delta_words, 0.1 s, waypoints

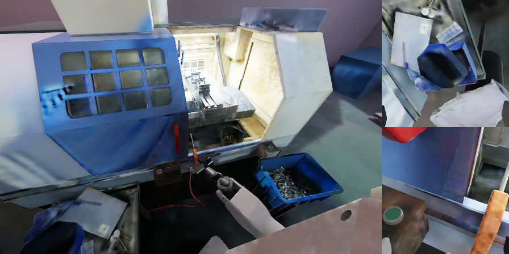R 26 625 375, -58 34 74, 78 -2 63, 85. L -293 349 -127, -18 94 29, -12 27 -96, 89. Base. Head -41 43. Camera 554, 0 69 73, 100 0 0

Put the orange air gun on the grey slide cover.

R right 4 down 12 away 8 tipaway 2 cw 3 tipleft 1 close 9 B499499500
